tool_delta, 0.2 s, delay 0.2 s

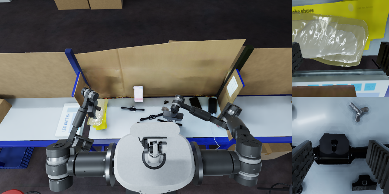R 189 1226 611, 6 97 22, 97 -1 -23, 56. L -412 1166 641, -1 100 -2, 0 -2 -100, 80. Camera 1281, -1 83 56, 100 2 0

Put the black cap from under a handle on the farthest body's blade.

R502495495501498500501 L500500500
